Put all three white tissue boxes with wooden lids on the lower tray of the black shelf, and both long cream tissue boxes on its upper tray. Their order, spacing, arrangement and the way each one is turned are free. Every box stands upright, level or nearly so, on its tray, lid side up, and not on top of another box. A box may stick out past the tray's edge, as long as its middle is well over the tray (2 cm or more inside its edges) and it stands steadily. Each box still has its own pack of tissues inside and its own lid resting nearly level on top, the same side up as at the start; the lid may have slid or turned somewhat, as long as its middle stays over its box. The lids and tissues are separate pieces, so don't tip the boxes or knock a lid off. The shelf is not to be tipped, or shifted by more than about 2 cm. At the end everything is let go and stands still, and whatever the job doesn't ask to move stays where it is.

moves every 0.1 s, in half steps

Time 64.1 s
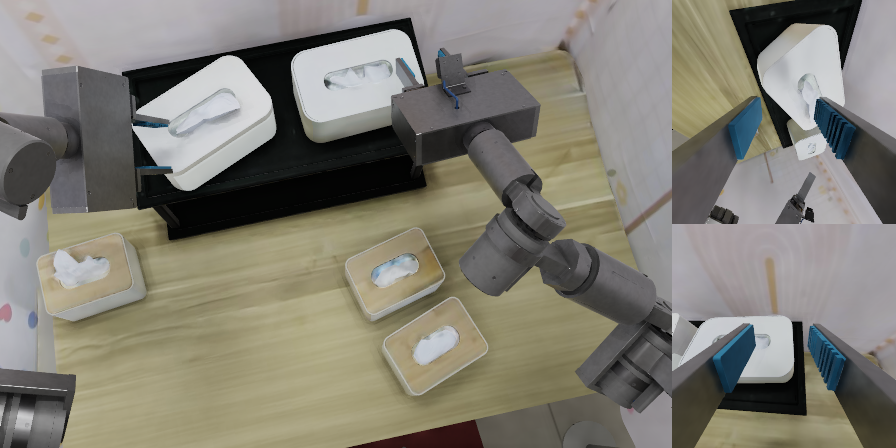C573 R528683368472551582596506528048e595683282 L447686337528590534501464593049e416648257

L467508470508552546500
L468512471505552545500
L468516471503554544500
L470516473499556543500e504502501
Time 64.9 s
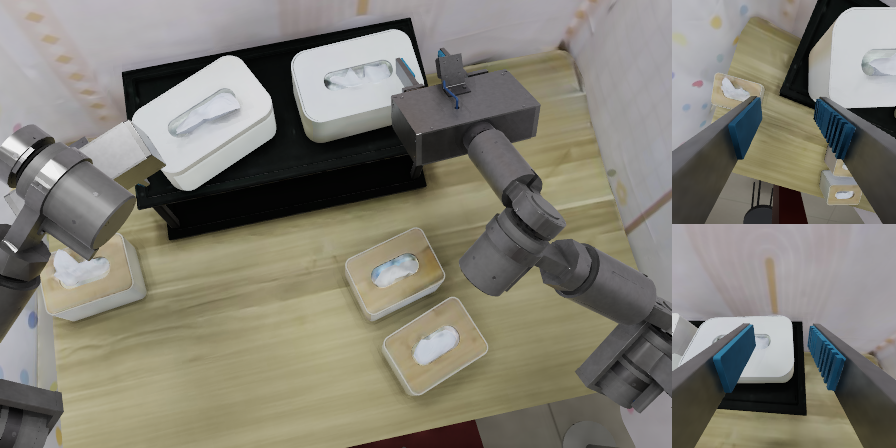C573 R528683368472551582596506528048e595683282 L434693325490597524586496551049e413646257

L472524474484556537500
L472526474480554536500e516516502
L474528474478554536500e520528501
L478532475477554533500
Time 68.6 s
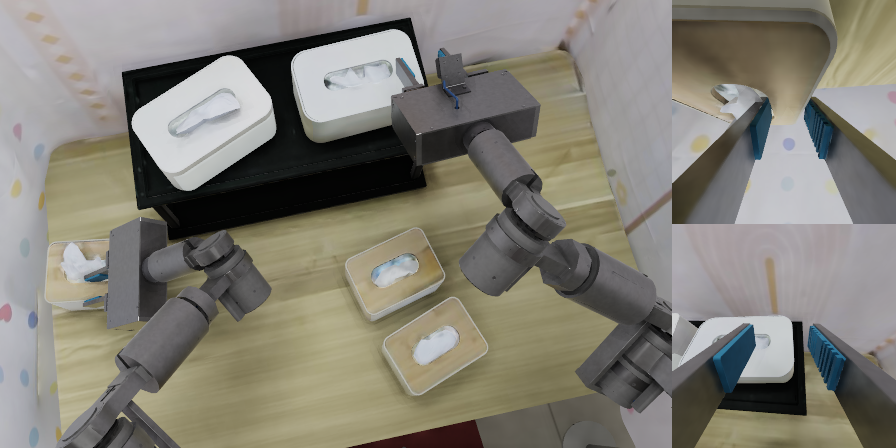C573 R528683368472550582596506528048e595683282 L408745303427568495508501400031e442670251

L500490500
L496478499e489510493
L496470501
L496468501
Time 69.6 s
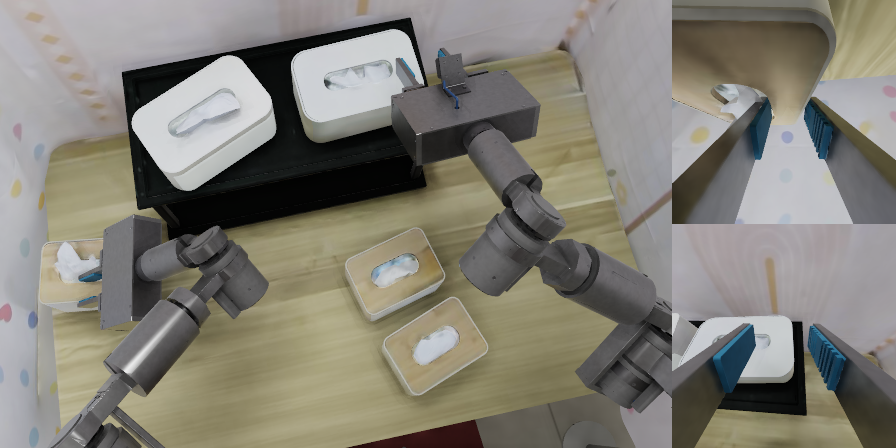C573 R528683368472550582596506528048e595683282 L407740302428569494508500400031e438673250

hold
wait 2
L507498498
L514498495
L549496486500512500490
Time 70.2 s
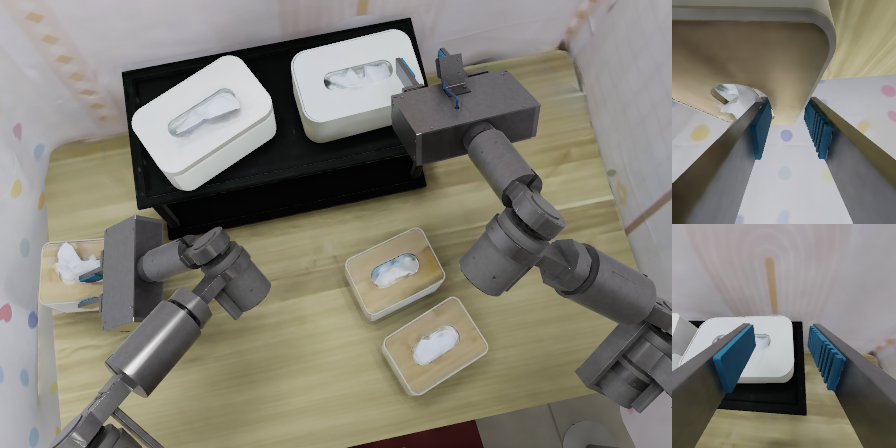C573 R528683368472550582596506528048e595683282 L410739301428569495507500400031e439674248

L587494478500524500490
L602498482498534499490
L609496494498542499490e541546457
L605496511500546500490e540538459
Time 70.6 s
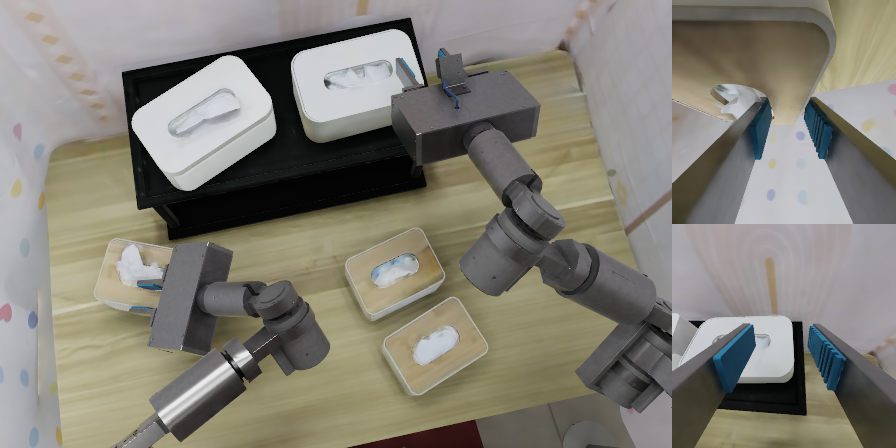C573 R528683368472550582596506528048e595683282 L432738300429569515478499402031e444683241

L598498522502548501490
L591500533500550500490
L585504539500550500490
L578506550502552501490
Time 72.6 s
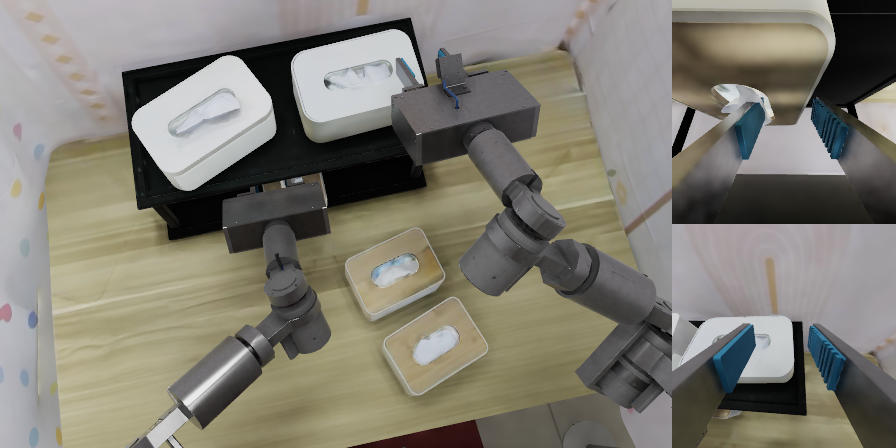C573 R528683368472550582596506528048e595683282 L475743350485568571402500478043e450679243

hold
hold
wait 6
L501498498
L502494494
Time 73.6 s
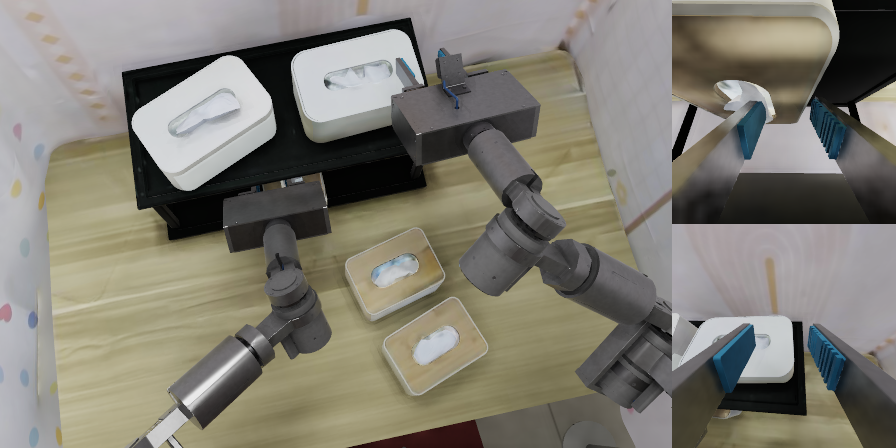C573 R528683368472550582596506528048e595683282 L476742350485568572402501479042e450680243

L503482480
L506470469
L512456449497498495500
L514442433496496491500
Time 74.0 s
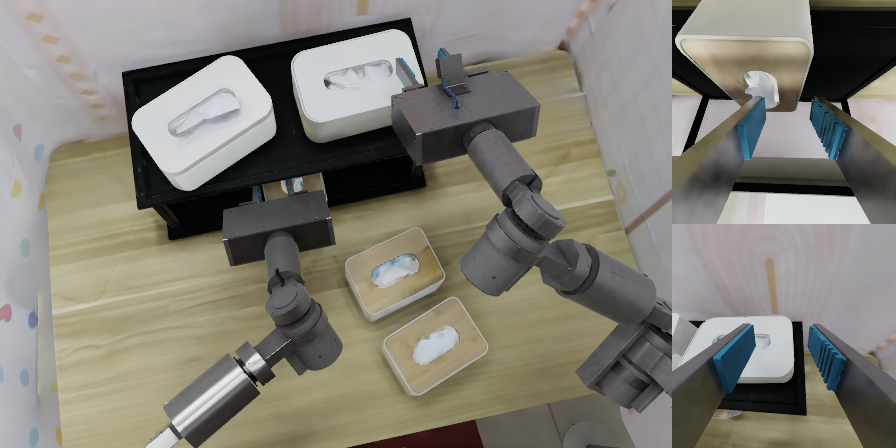C573 R528683368472550582596506528048e595683282 L478733342486569571403503478041e448685239

L520442425492488475508
L524446419486480461508e511526468
L528462427480474449500
L534476437479470440500
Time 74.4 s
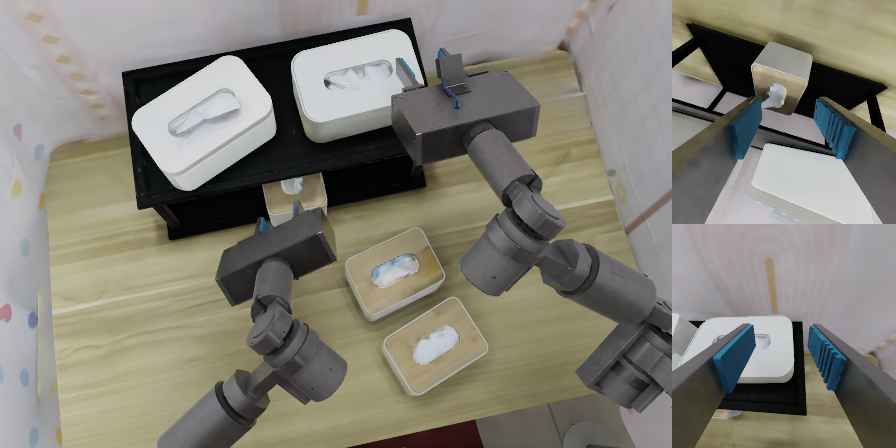C573 R528683368472550582596506528048e595683282 L483723326499579561413529460049e450690232

L535488447479468440500e501506490
L534498457477466440500e486506496
L533502463476466442500
L537502462476466442500
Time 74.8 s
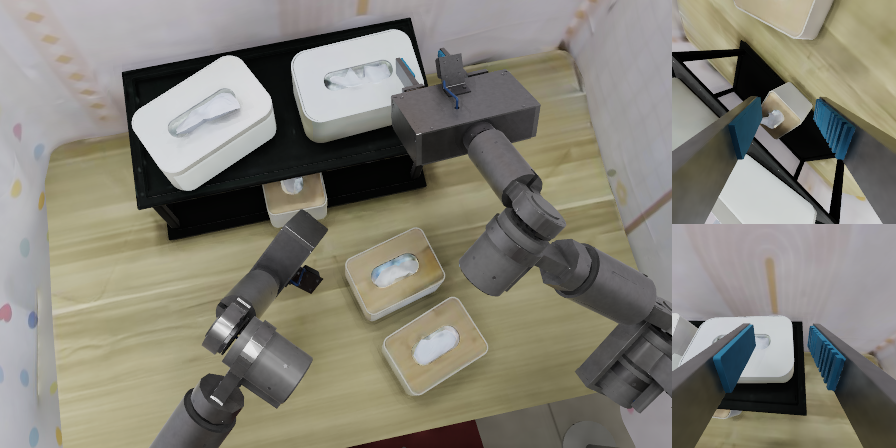C573 R528683368472550582596506528048e595683282 L491722317522584550447553434049e451692229

L543506464474466441500e496516476
L544510466474466441500e481518476
L544512468474468441500
L548512469472468441500
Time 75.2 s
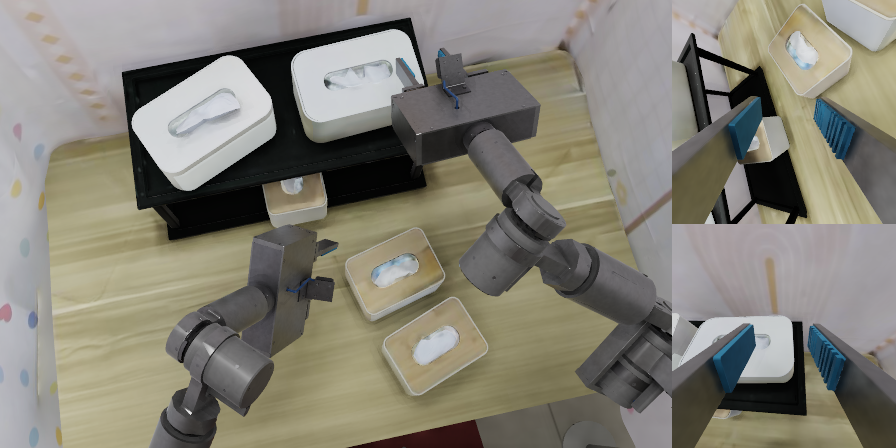C573 R528683368472550582596506528048e595683282 L501725309547577542492551415049e452696222

L551516472470468440500e497522458
L552518475470470440500e483524456
L552522475470474440500
L556522476469476440500
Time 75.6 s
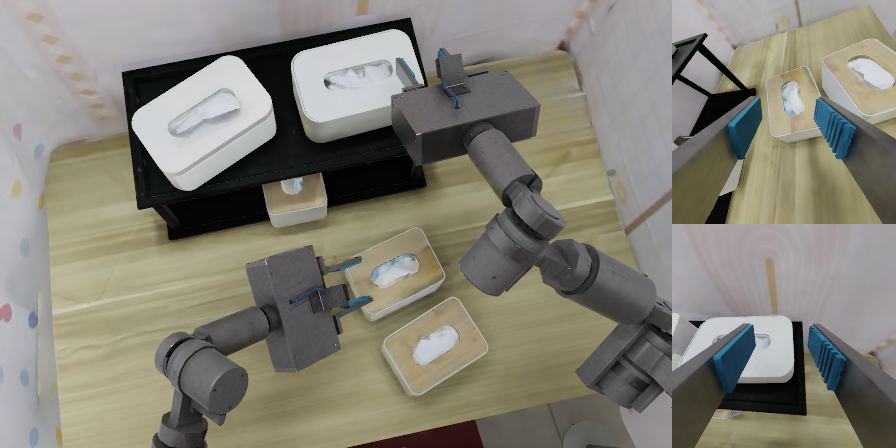C573 R528683368472550582596506528048e595683282 L513728304570559540531525408049e453700212

L551520480473480447500e489514464
L545520485476484452500e472516472
L526514488485492471500
L512506495493496486500
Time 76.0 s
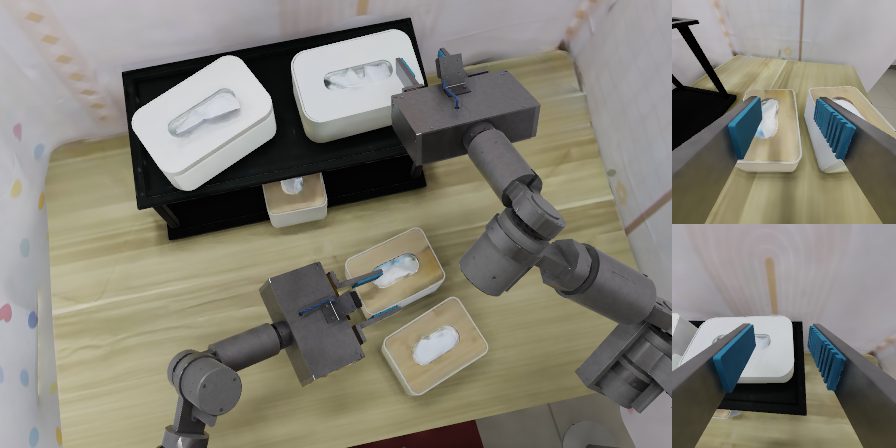C573 R528683368472550582596506528048e595683282 L521732301581543540544500410049e452702207

L504502499e478504498
Le477504500
hold
hold
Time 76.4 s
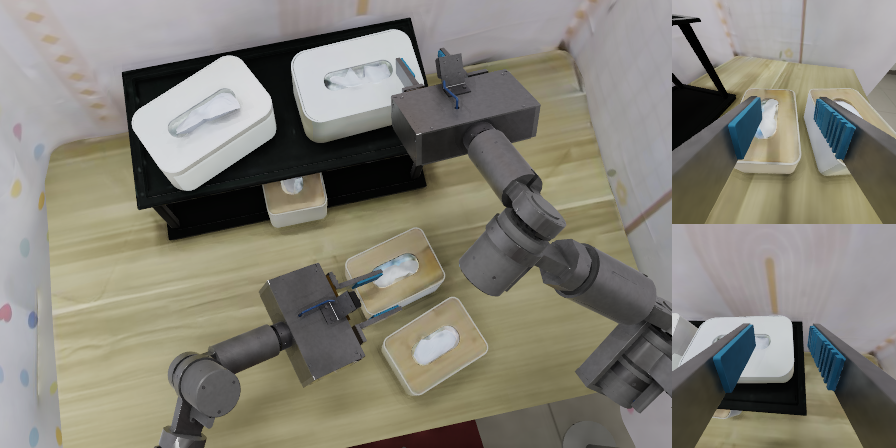C573 R528683368472550582596506528048e595683282 L521732301582542540545499411049e449702207

hold
L514510504
L528522512
L531538515e483496524
L534548513e473494532
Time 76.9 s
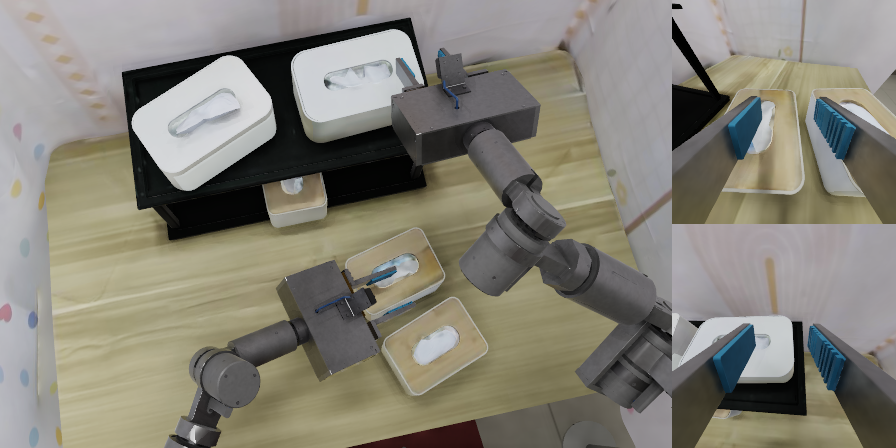C573 R528683368472550582596506528048e595683282 L527738303582541540544499410049e449701210

L519544507
L503534505
L500520500
L500508500e468500512
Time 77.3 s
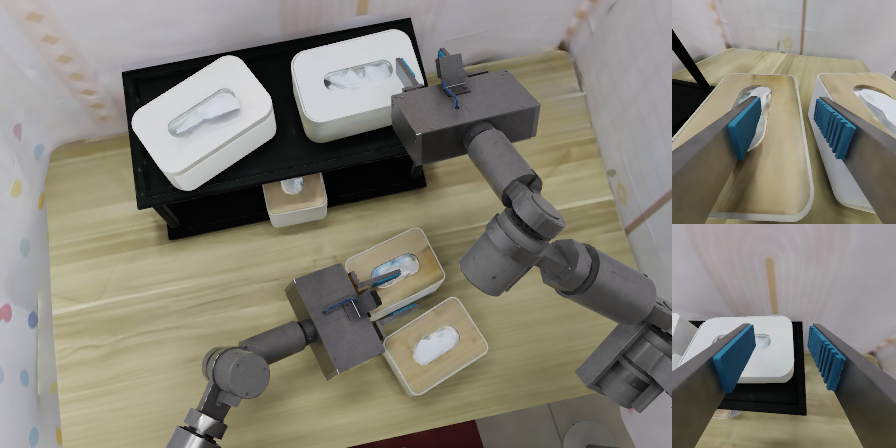C573 R528683368472550582596506528048e595683282 L529744304582541540544499410049e447701213

L500502500500500500460e468500512
L498502499501502502460
L500500500500500500470
L500500500500500500470
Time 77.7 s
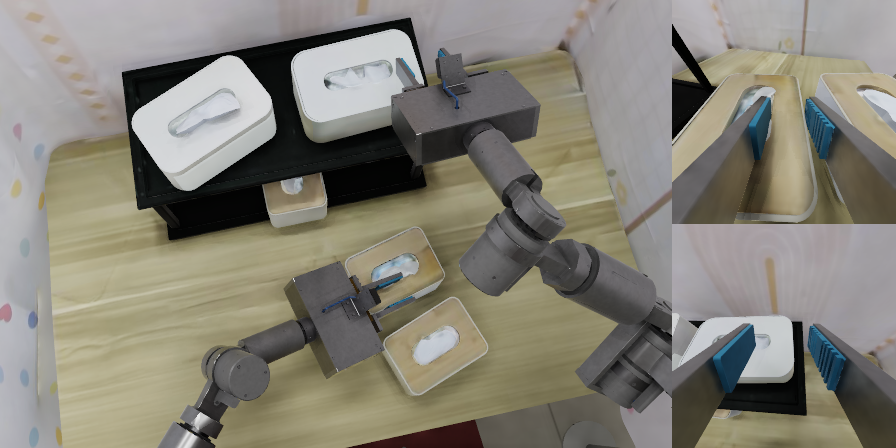C573 R528683368472550582596506528048e595683282 L529744305582541540545499410031e443701215

L501502498500500500470
L500488500
L501476502
L504472499
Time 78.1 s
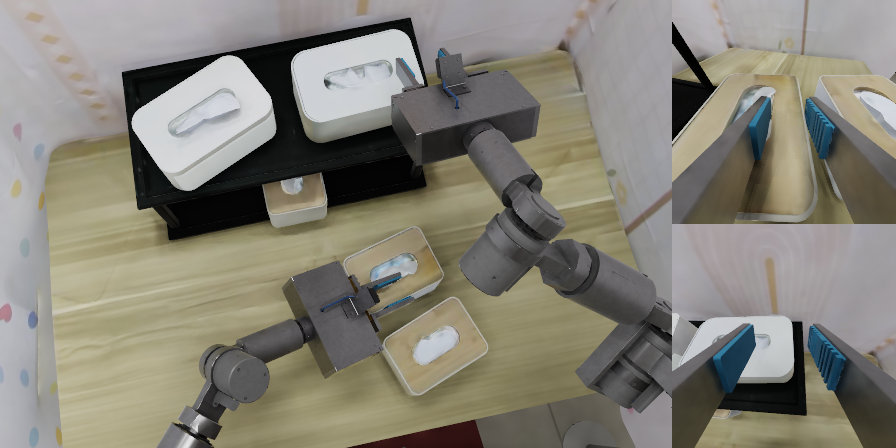C573 R528683368472550582596506528048e595683282 L528742304581542540545499410031e443701214

L504468501e475498508
L502482501e475498510
hold
hold
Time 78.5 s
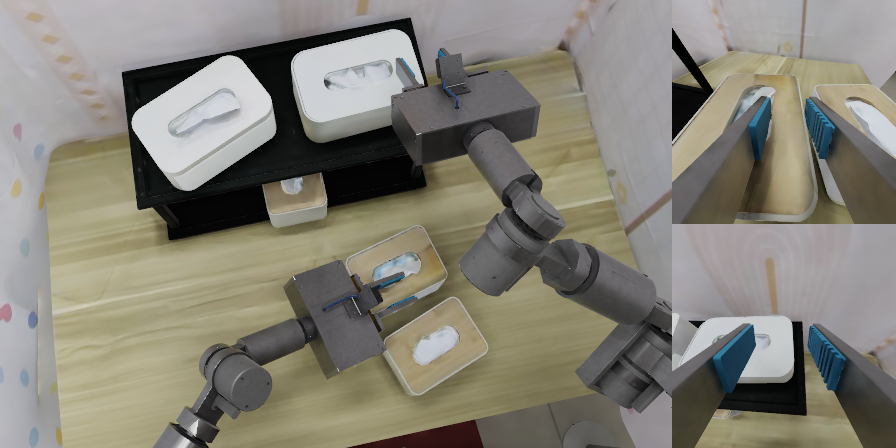C573 R528683368472550582596506528048e595683282 L529740304582542540544499410031e440701215

hold
hold
L492500500500496500490
L485500500500494500490
L454500500500480500490
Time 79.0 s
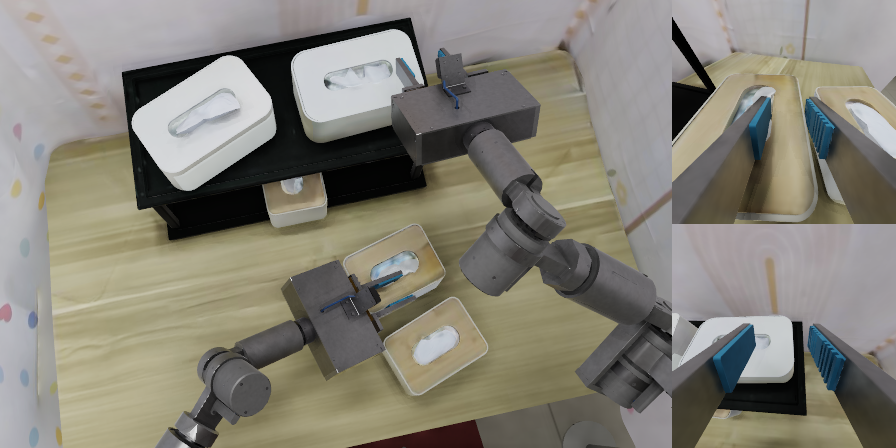C573 R528683368472550582596506528048e595683282 L527738304580541544549499413031e440702211

L425500501500464500490
L411504499499460502490e503522405
L405504499500458500490e512514408
L399504500502458501490
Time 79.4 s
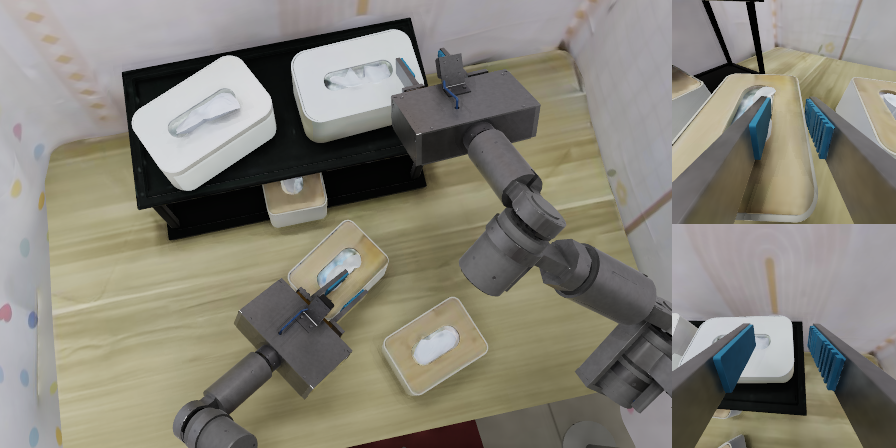C573 R528683368472550582596506528048e595683282 L506739305562542566573499432031e443706192

L397504499498456499490
L394502501498456499490
L392504502500458500490e540490444
L396504511500460500490e534490468
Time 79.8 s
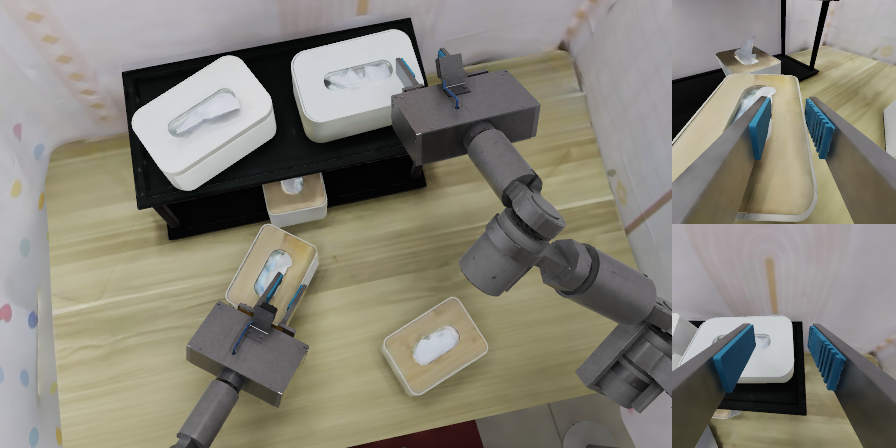C573 R528683368472550582596506528048e595683282 L483739306537542583591498459031e454704179

L399502521499462502490
L415500548499466502490
L428500568500470500490
L445498581501476498490e512496570
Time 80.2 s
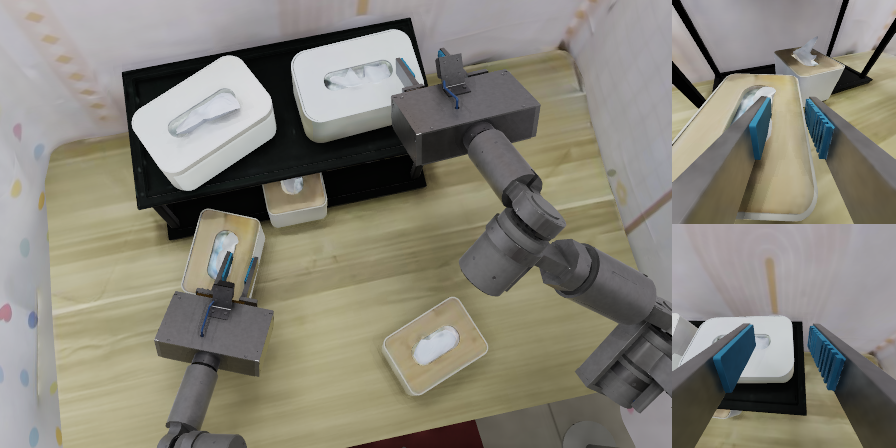C573 R528683368472550582596506528048e595683282 L465739317516542589599498483031e463701186

L458498586500482500490e484502576
L475496593501490504490
L486494598501494502490
L497496582
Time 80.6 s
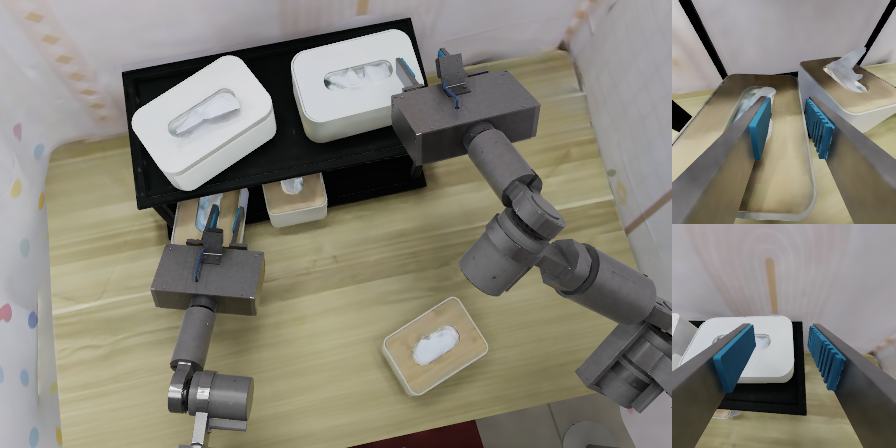C573 R528683368472550582596506528048e595683282 L460740337508543590600498491031e460700203

L502498563
L504506540
L502514525
L501512511
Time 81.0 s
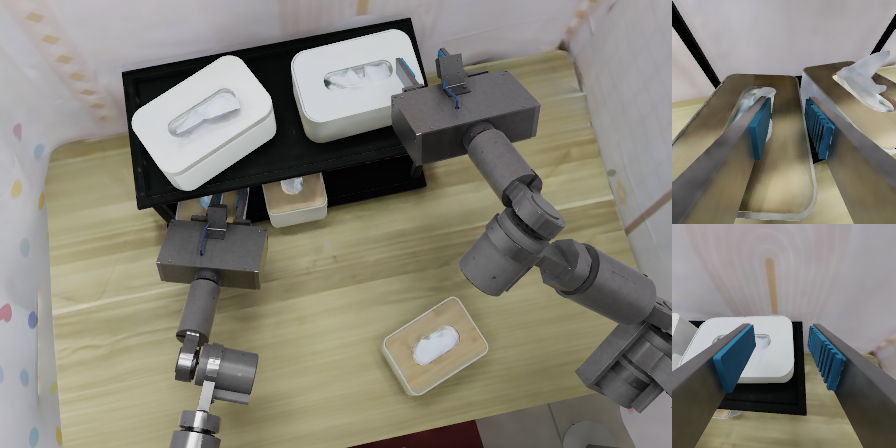C573 R528683368472550582596506528048e595683282 L461742345508542590600499491031e457699211

L501506502
L500504500500500500514
L500502500500500500511
hold
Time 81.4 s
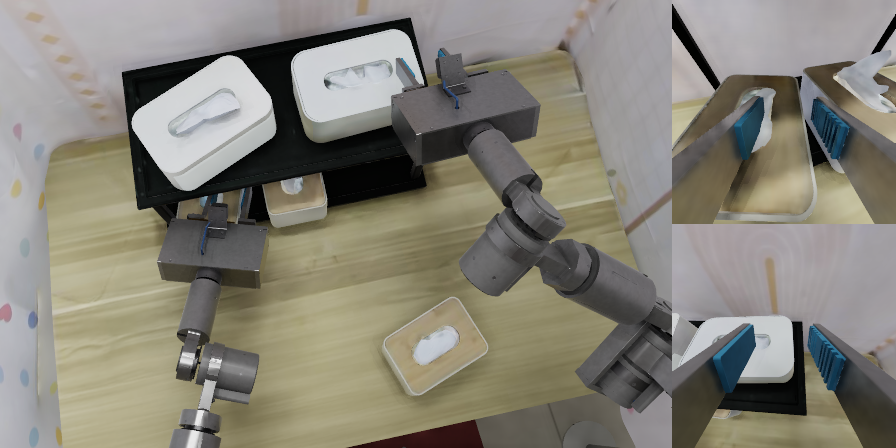C573 R528683368472550582596506528048e595683282 L461742345508542591600499491043e457698212

hold
hold
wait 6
R506506491493500502500 L499498496
R511510482488500505500 L498496493
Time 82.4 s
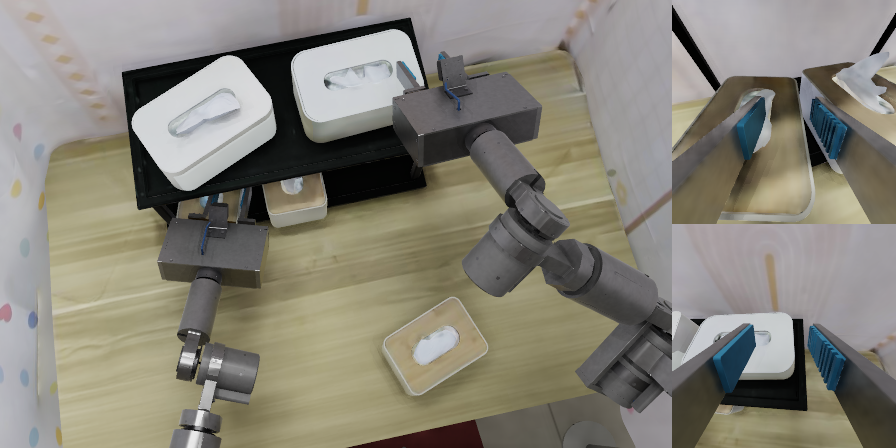C573 R529684366472553580596508528048e595683282 L461741345508541591600500491042e457699211

R524522459470502511500 L498488477
R536536435454506517500 L497480458
R539542425447508521500 L496470431e453530427
R538542421444508522500 L493460409e443532410
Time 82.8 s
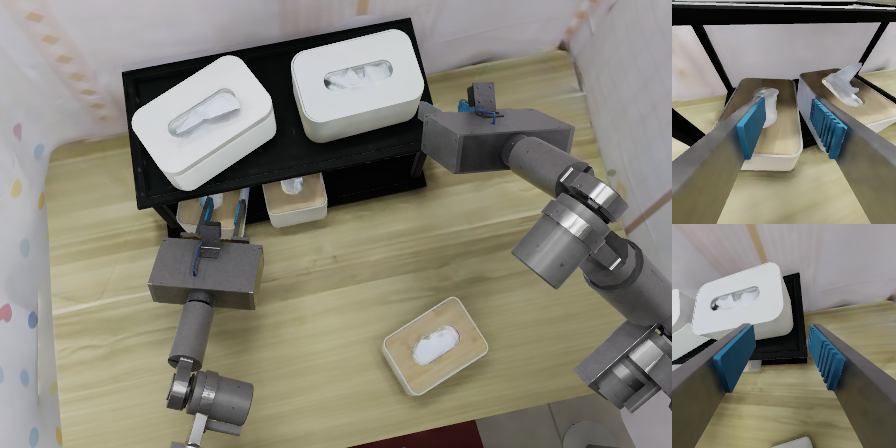C573 R537692352467573559594529517048e595684281 L460735334508541591600499492042e451703200

R534544420442512522500 L494464414
R532544420442514522500e508504500 L495470424
R528544418443514520500e513506499 L499484458
R529546423441516517500 L501500490e477504494
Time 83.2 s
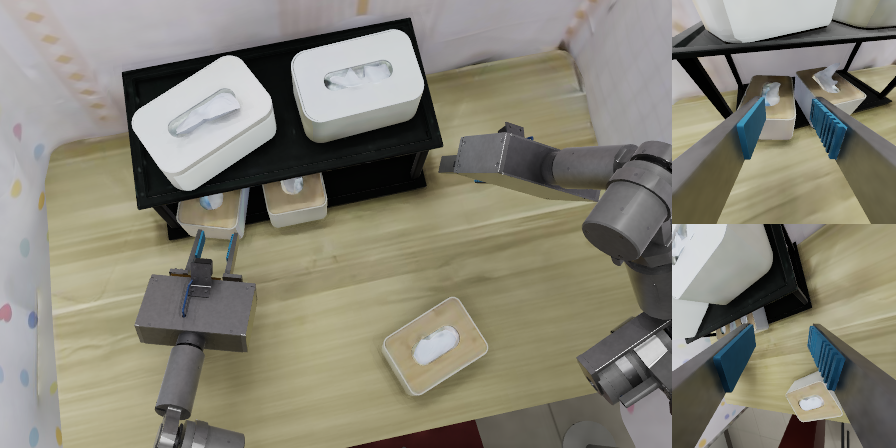C573 R544701335459587528588546489048e595685280 L459729321508541591600499491042e447705188

R523546423441518519500 Le474502503
R517548422441520517500
R510550424440520515500
R508550425440520515500e512522478
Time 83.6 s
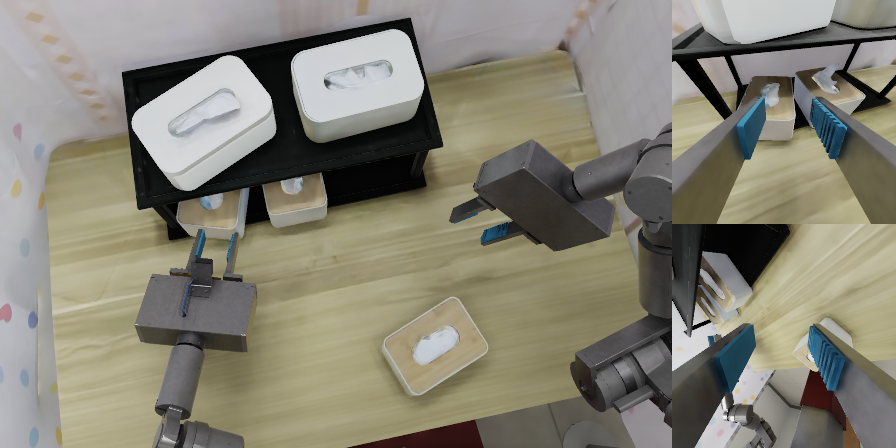C573 R547712318449586495578544454048e595689276 L459729321508541591600500491042e444706188

R501550428440522515500e517524474
R496552431441524513500 Le478502504
R487552434439524511500 Le476502504
R480552437439524511500
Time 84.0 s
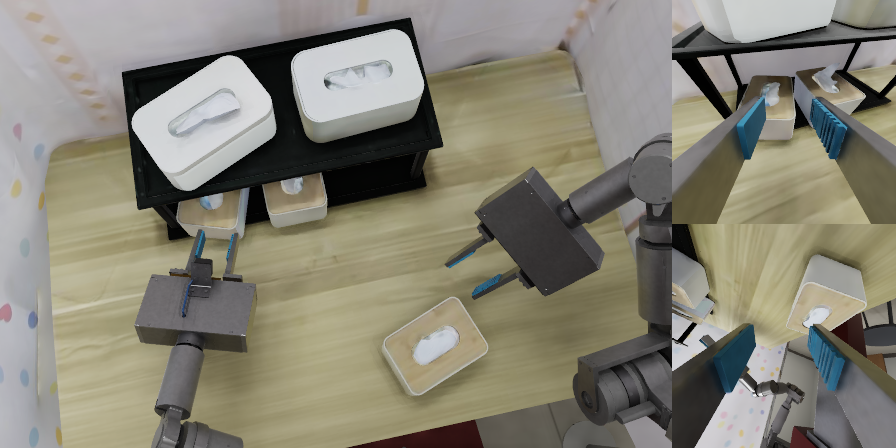C573 R546724303438571468563521425048e596694270 L459729321508541591600500491042e442706189

R475546446445522510500
R473544453452518508500e512514478
R483526473472510505500e516510488
R492512490489504501500
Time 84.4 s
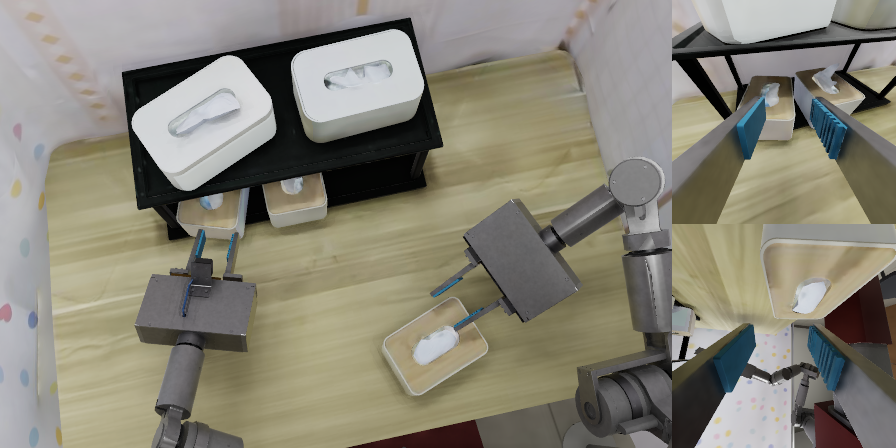C573 R541732295430557457553501415048e598697265 L459729321508541591600499491042e441706189

R497504497 Le482500504
Le484500504
hold
hold
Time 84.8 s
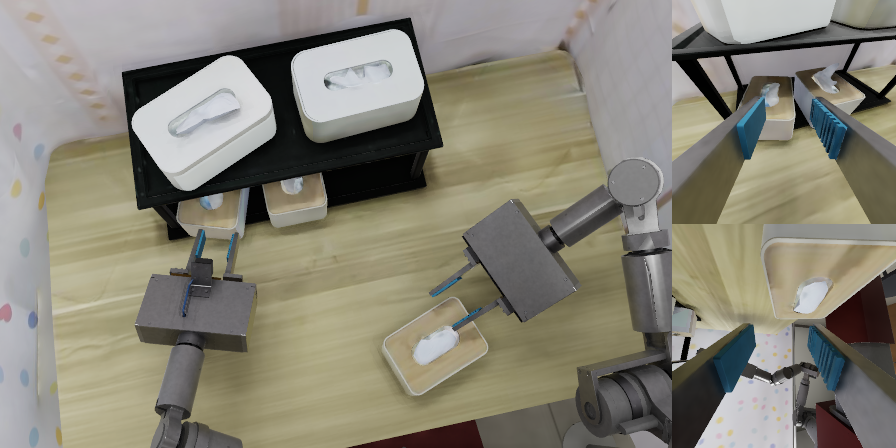C573 R541732295430557457553500415048e598697265 L459729321508541591600500491042e440706189

hold
hold
R488512493
R475526485
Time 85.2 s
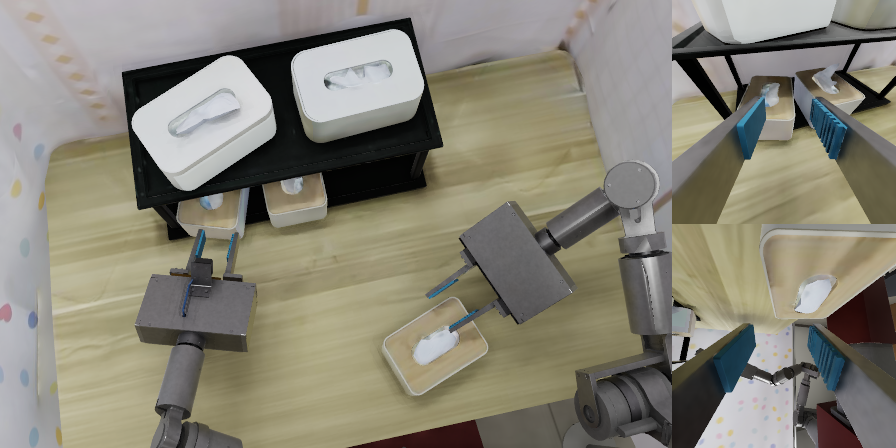C573 R539733294430556457553500415048e597697264 L459729321508541591600499491042e440706189

R472542482
R472554482
R484546490
R497536497e518504501
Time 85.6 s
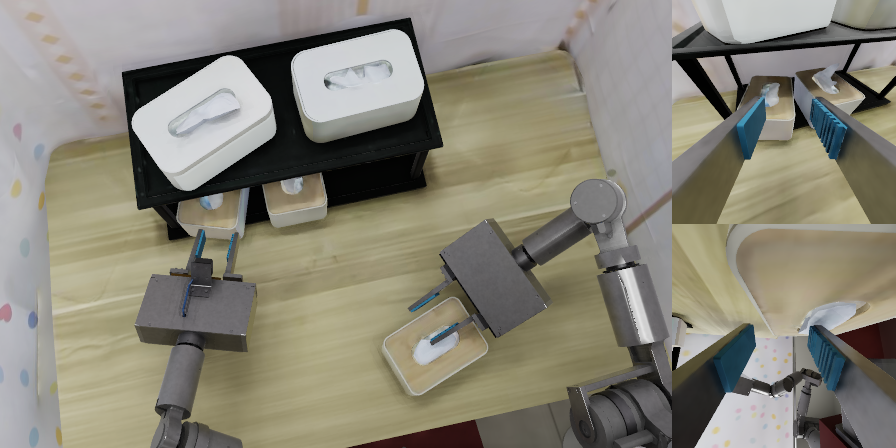C573 R534743291430556457553500415048e596698261 L459729321508541591600499491042e440706189

R500520500e522502504
R502510499
R500504500500500500460
R500500500500500500460
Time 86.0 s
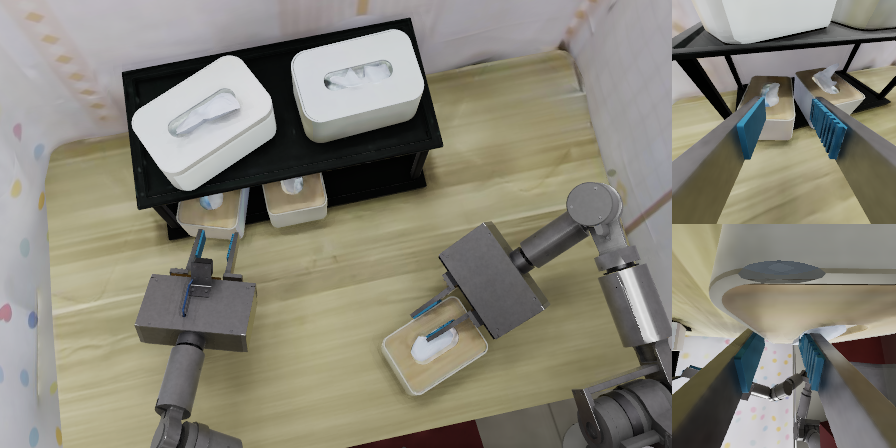C573 R534745290430556456553500415031e599698262 L459729321508541591600499491042e440706189

R500500500500500500470
R499500502500500500470
R499500502500500500470
R498490499
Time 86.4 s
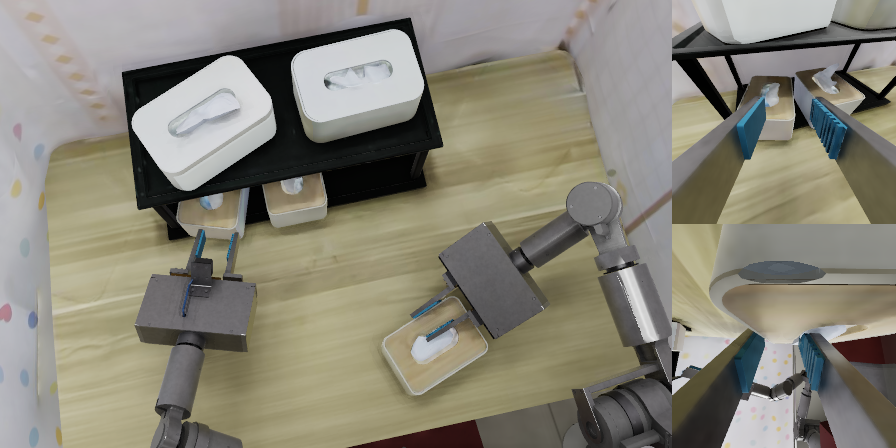C573 R535745291430556456553500415031e598698262 L459729321508541591600499491042e440706189

R498478499
R499472498
R497468497
R498482499e510500503
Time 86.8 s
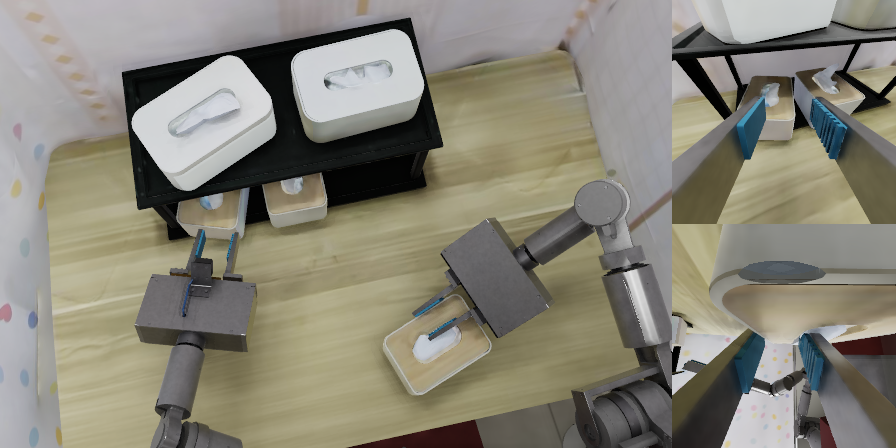C573 R534740290430557456553500415031e598698261 L459729321508541591600499491042e439706189

R498496499e512500503
hold
hold
hold
R500496506500506500490
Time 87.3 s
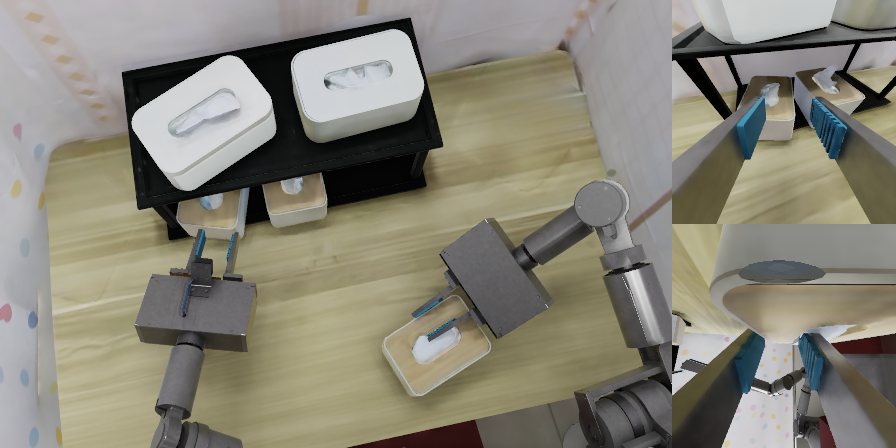C573 R534739290430557457552500415031e599699261 L459729321508541591600499491042e439706189

R501494513500510500490
R501488533500526500490
R502480554500544500490
R503480559499550502490
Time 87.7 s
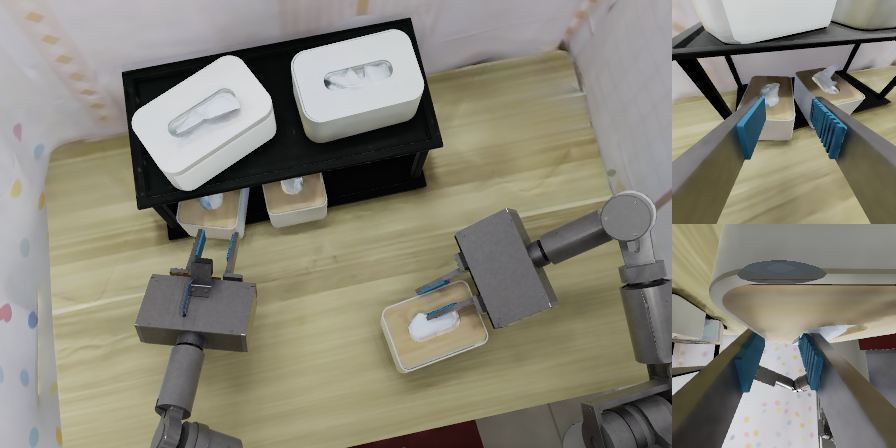C573 R535736299421557475530500405031e600701255 L459729321508541591600499491042e439706189

R502480561499552502490e515516452
R503484559500554500490e512514447
R503488557500552500490
R500490554500552500490
